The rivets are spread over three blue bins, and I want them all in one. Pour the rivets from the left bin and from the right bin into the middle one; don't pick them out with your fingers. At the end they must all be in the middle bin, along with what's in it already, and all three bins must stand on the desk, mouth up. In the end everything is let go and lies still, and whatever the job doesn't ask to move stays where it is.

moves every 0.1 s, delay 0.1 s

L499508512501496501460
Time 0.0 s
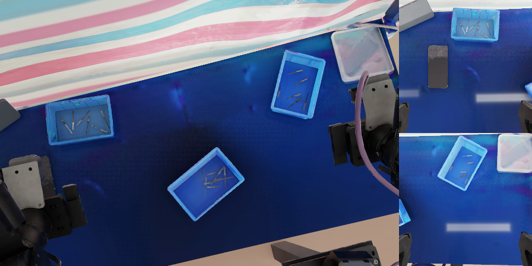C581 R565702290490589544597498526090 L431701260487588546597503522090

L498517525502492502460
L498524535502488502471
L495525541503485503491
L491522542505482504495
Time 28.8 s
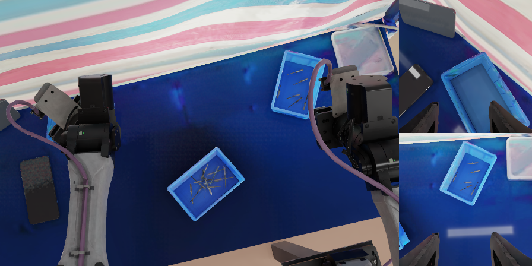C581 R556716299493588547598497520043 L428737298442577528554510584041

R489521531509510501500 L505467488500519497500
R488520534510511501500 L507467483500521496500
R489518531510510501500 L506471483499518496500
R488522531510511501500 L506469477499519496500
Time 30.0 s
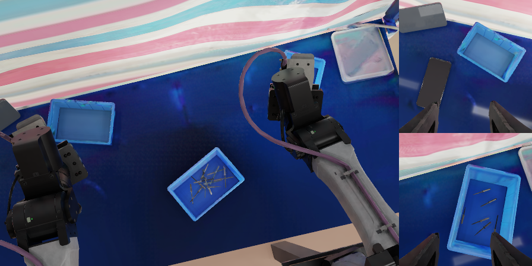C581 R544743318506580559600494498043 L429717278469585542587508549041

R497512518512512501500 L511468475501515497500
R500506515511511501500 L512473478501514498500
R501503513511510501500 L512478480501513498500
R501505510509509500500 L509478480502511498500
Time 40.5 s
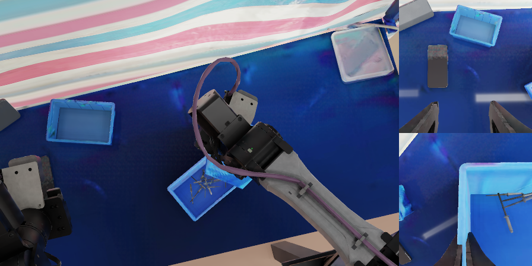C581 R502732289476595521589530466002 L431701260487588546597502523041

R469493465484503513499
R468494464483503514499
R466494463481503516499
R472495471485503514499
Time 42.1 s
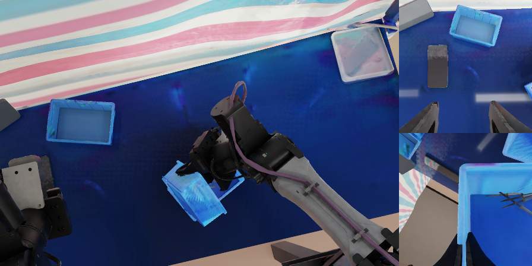C581 R488732274421558478553543427002 L431701260487588546597502523041

R500506501480496517499
R500506499482496515499
R500503498483496515499
R502505500483496514499
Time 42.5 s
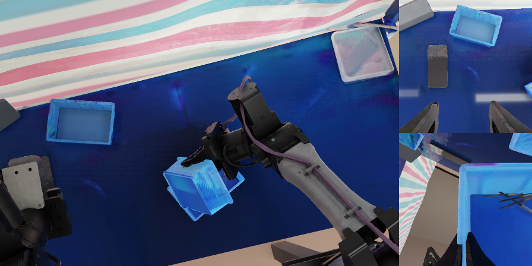C581 R490734278414541471546540420002 L431701260487588546597502523041

R503507501484496511499
R503505500485496511499
R502503498484495511499
R503503499483495512499
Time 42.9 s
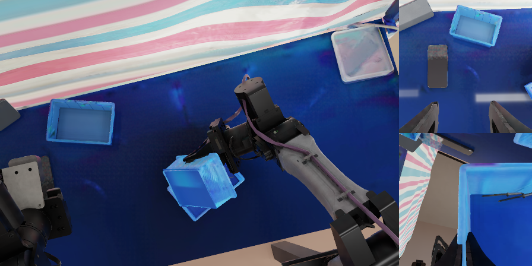C581 R491735280410529467543537417002 L431701260487588546597502523041

R504504499482495511499
R503503498486496509499
R502502495489496506499
R501502493491496504499
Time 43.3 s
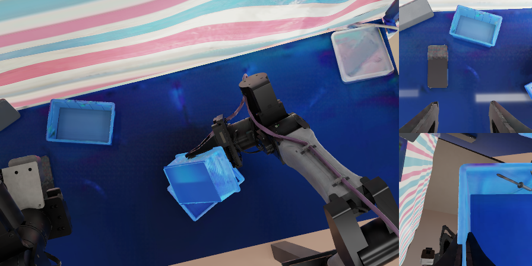C581 R492735282409519464541533415002 L431701260487588546597502523041

R501504494491496503499
R500505494491497502499
R500506495492497502499
R500505495492497502499
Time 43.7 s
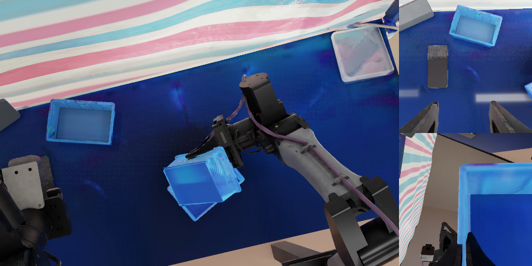C581 R492734281409517463541533415002 L431701260487588546597502523041

R501506494492497501499
R501506495492497501499
R501506495492497501499
R500506495492497501499
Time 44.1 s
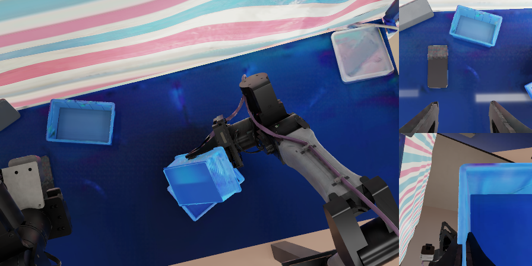C581 R492734281409517463541533415002 L431701260487588546597502523041

R500505496492498501499
R500505496493498502499
R500505496493498502499
R500505495492497501499
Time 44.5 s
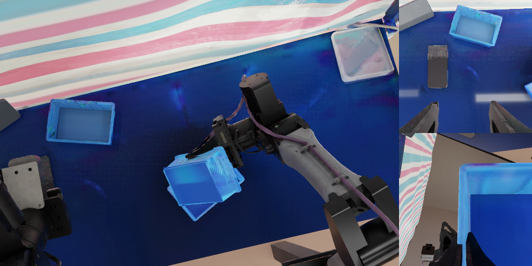C581 R492734281409517463541533415002 L431701260487588546597502523041

R501505495492497501499
R501505495492497501499
R500504496493497502499
R500504496493497502499
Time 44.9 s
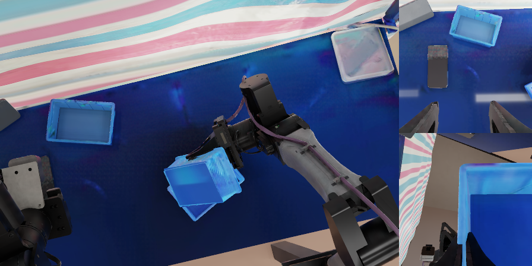C581 R492735281409517463541532415002 L431701260487588546597502523041

R500504497493497502499
R500504497493497502499
R500504497493498501499
R499503497493498501499
R499503497493498502499
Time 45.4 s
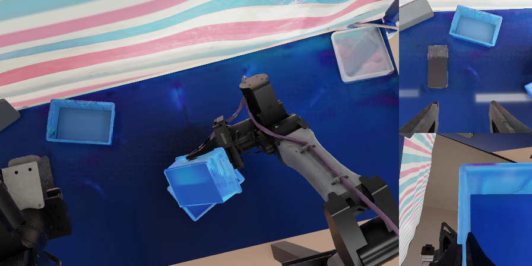C581 R492735281409517462541532415002 L431701260487588546597502523041

R500503497494498502499
R500504496494497501499
R501505495493497501499
R500504495493497501499
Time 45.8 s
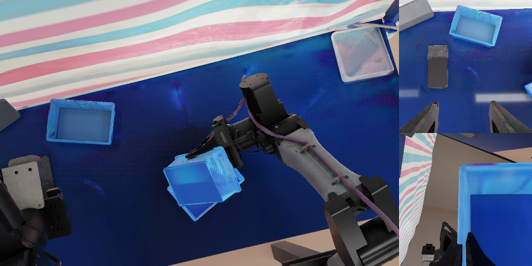C581 R492735281409517463541532415002 L431701260487588546597502523041

R500503497493498501499
R500503497493498501499
R496502492499497496499
R492500487505497490499
